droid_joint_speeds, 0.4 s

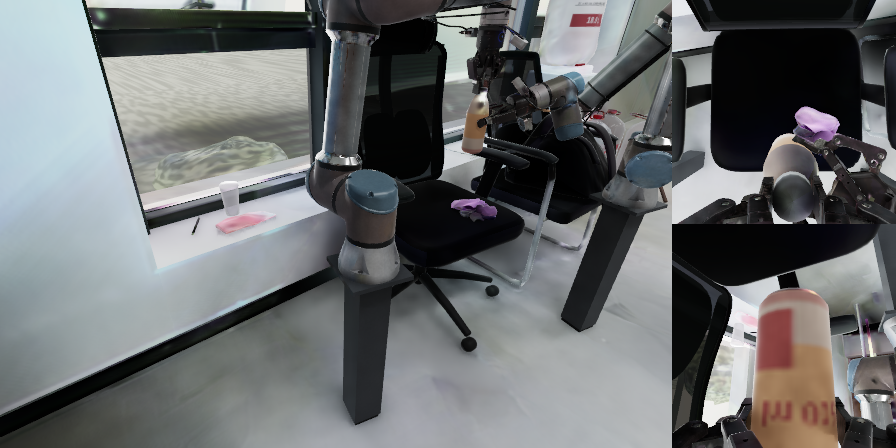R joints 123 -87 143 -211 -56 -14, 249 2 825, 32 88 -34, -94 34 0, 65. L joints 13 -83 78 -85 -89 99, 250 -1 919, 0 0 -100, 8 -100 0, 34. Camera -663 873 1095, 81 -35 -48, -39 -92 0

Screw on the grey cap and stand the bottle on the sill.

[-0.08, -0.13, 0.08, 0.06, 0.07, -0.04, 0.00, 0.04, -0.07, 0.07, 0.00, 0.00, 0.03, 1.00]
